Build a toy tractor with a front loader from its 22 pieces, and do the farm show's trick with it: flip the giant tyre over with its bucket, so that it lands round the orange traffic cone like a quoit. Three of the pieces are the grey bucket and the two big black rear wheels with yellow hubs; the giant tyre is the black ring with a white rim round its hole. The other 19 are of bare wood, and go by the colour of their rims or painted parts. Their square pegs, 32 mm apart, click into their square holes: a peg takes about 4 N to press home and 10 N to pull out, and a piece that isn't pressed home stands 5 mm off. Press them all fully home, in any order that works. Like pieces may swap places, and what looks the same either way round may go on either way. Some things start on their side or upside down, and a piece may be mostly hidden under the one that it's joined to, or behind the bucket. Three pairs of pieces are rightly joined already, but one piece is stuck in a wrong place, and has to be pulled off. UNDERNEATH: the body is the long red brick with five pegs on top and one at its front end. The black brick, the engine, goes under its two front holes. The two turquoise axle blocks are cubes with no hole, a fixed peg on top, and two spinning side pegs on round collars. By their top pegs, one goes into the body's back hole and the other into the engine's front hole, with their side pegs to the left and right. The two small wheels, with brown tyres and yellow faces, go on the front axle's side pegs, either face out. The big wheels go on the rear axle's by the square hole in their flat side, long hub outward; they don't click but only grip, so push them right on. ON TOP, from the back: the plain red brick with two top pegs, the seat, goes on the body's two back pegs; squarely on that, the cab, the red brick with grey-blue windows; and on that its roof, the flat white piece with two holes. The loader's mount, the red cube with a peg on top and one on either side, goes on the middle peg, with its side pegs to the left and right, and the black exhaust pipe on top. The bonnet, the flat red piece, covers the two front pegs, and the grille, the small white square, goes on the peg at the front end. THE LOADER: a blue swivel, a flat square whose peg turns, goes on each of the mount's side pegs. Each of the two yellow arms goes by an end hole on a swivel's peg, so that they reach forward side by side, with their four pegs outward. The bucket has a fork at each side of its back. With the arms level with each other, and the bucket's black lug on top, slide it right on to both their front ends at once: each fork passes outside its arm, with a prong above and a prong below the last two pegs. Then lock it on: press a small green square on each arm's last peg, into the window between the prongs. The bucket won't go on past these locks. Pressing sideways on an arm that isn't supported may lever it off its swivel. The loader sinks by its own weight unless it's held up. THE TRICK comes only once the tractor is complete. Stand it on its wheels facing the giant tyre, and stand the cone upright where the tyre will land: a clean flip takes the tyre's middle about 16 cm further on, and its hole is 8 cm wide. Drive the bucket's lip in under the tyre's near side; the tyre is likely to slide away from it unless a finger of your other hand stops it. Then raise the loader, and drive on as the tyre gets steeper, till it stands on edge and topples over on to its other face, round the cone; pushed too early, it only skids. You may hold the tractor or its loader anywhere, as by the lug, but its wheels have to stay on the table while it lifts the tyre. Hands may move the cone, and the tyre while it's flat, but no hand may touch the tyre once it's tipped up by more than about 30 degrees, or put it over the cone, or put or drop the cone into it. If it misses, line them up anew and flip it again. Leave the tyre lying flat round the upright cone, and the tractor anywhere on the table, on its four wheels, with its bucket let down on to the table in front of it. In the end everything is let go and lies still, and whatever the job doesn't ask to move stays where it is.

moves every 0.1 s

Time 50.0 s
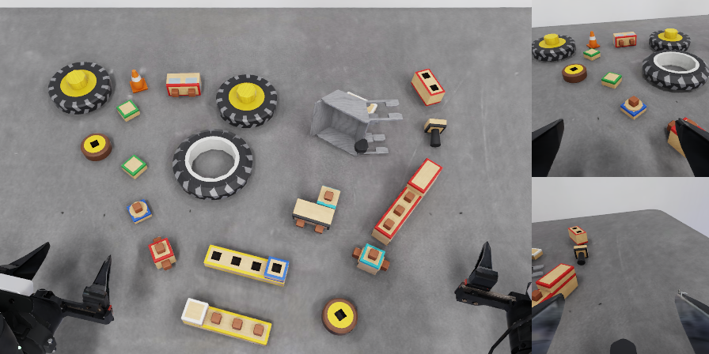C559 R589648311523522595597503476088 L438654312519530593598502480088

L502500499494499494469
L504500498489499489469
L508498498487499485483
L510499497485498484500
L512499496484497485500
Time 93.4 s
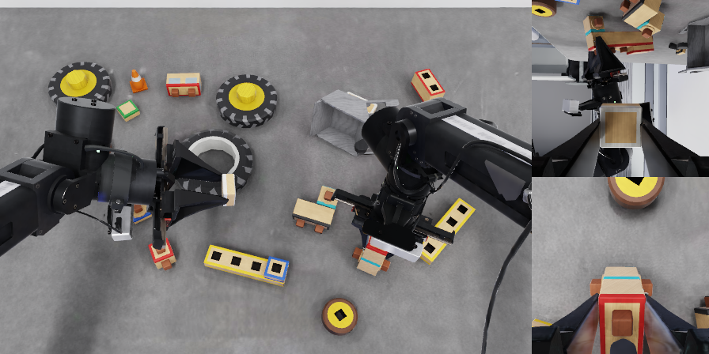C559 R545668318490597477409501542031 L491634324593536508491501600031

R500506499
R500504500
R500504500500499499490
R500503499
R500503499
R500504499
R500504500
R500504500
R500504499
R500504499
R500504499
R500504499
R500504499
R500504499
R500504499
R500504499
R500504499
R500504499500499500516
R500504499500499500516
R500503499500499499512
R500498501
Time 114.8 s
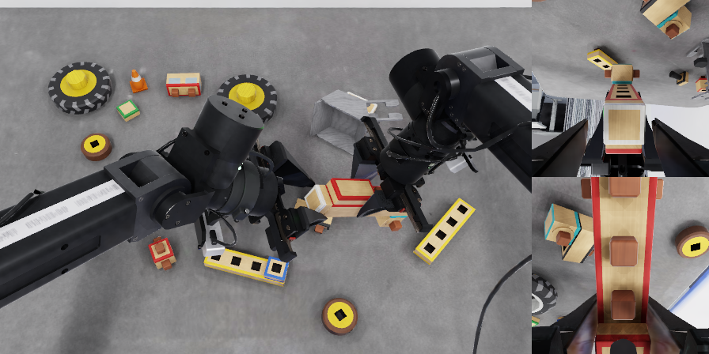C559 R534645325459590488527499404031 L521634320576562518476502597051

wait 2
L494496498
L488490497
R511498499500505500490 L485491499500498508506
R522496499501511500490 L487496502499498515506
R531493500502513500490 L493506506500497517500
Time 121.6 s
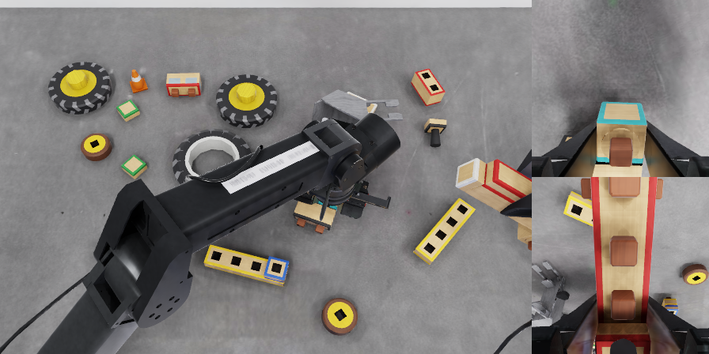C559 R580634322460590516471504404031 L529674343510595529594501467031

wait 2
L500493500
L500485500500499499490
L497479499503494495490
L496477497506489490490
L496476500508485486490
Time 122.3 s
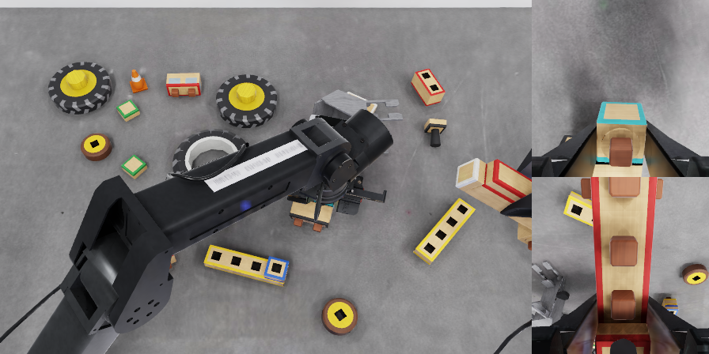C559 R580634322460590516471504404031 L527670342512594531596497473031

L497477502509484484490
L495480502509485484490
L494481502508485484490
L494481503508485483490
L493482503508485482490
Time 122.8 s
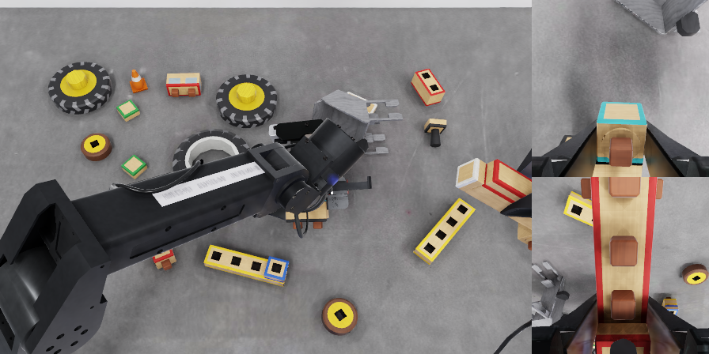C559 R580634322460590516471504404031 L523664341524586545597476494031

L492482502507486482490
L493482502507486482490
R489501500504503501490 L493482502507486481490
R479503500507506502490 L493482502506486481490
R469502500509508505490 L493483502505488482490
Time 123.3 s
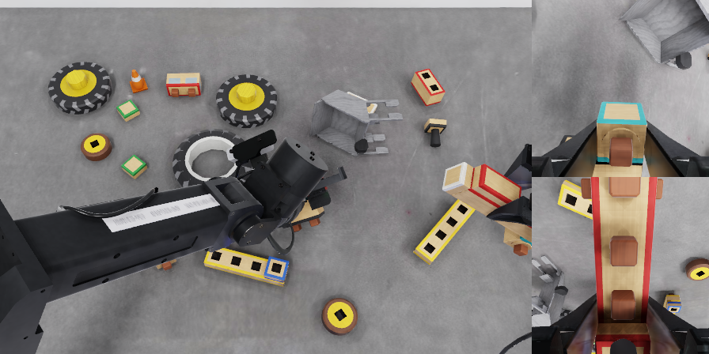C559 R574636321459589521468508406031 L517660340535573559585449513031

R465503501509508506490 L494483502505489483490
R470502503507507506490 L496486502505491486490
R470502504507507507490 L496486501504492486490
R467503503507506508490 L494485501504492485490
R470501503506505507490 L495485501504493486490
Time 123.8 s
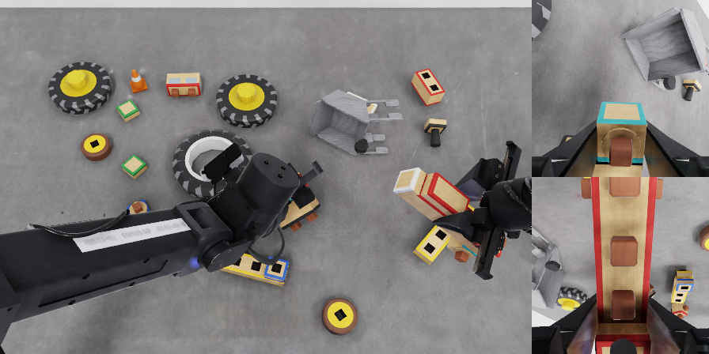C559 R558638320453582533459513410031 L514657340541562567570432521031

R469500504506505509490 L496485501504493486490
R466501503506505510490 L495486500503492485490
R470500503506504510490 L495487501503493486490
R469499504505504511490 L495486501503493485490
R465500503505503513490 L494485500503492483490
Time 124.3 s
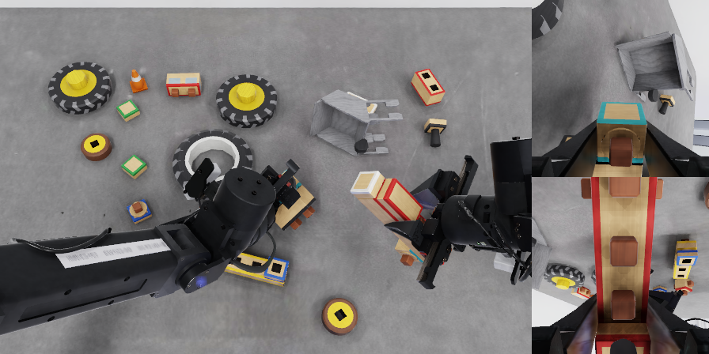C559 R543641320444572540453512413031 L511655339545552572552419526031

R472498503505503511490 L496485500503494486490
R472497504504502512490 L496485500503493484490
R466497504504501515490 L494485499503493481490
R476497503503501511490 L496487499503495486490
R479495504503500513490 L497484500503495485490
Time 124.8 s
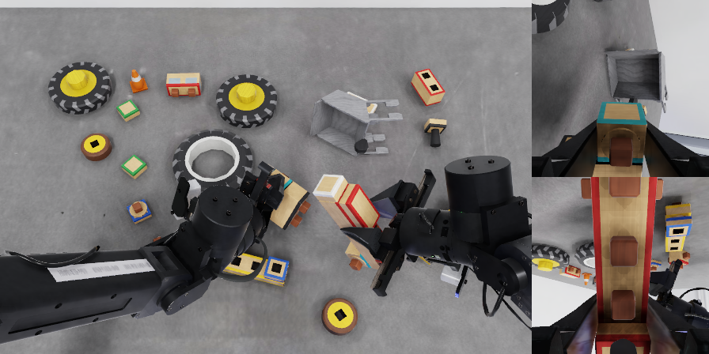C559 R530643319434562542450506413031 L508653338548542577532410529031

R477495503503499517490 L495484498503494481490
R482495501502498513490 L494484497503493478490
R492492503502499507490 L495482498503493477490
R498493504503500503490 L497481497503494476490
R498495502 L497484496502495477490
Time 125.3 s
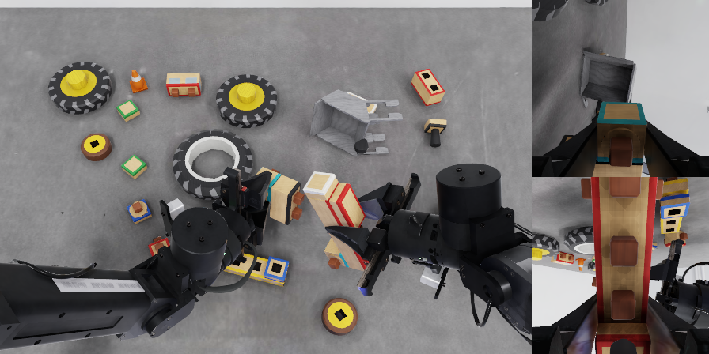C559 R525643320426552542450500413031 L505648337550523583497404528031

R498495502 L498484495502496477490
R499496502 L500484494502496477490
R500497501 L503483494501497477490
R500498500 L505483493501497478490
L505486495501498484490
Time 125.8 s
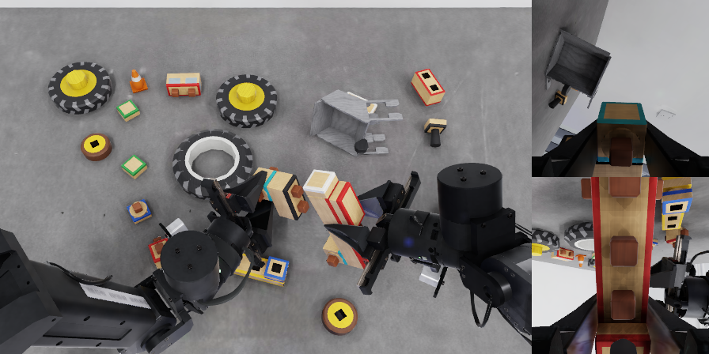C559 R525642320425551543451501413031 L505644335550507587465410527031

L504489496501499490490
L506491496501500494490
L507492496501500496490
L508492496501500496490
L507492496501500497490
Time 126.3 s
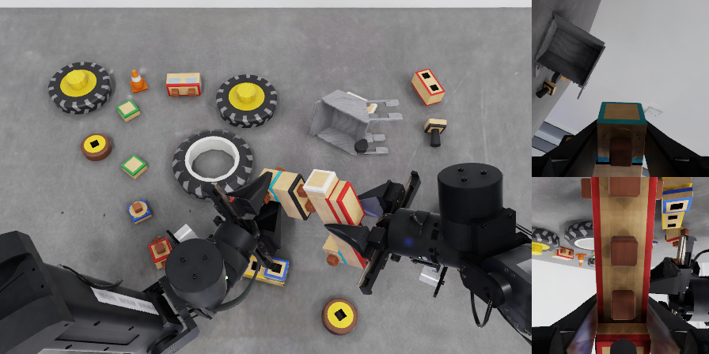C559 R524642320425550543451501413031 L507642333549503587459413526031

L504493497
L503495499
L502495499
L502495499
L502496499
L502496499
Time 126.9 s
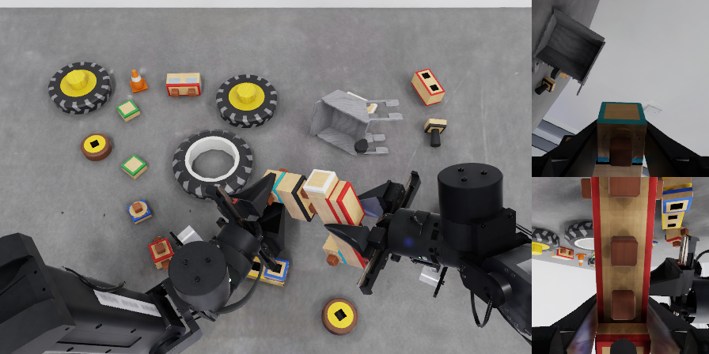C559 R524642320425550543451501413031 L508641332549502587458413526031

L501496499
L501498499
hold
hold
hold
